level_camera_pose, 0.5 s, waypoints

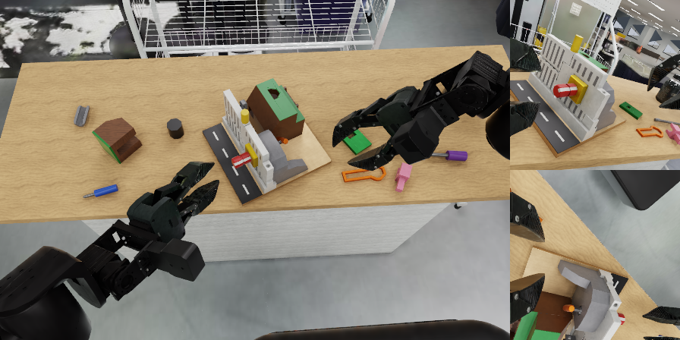R 166 622 353, -52 85 4, -67 -44 60, 42. L -80 633 311, 54 34 77, 21 84 -51, 33. Camera 827, 0 89 45, 100 0 0
R542656338448585504433456560042 L480658328554534577521584449033

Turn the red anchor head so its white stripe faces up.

R572664336493600500409494540041 L485663328553503585501600495034
